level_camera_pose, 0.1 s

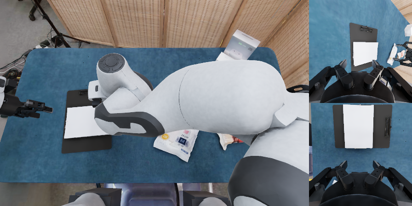R -156 713 265, -13 99 -2, -9 0 100, 85. L -453 696 237, 50 86 6, 86 -51 8, 85. Camera 837, 0 93 38, 100 0 0
R461678316487599498491500600085 L387674309550586506586449508085

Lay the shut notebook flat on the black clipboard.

R461678317487599498490500600085 L387673309550586506586449508085
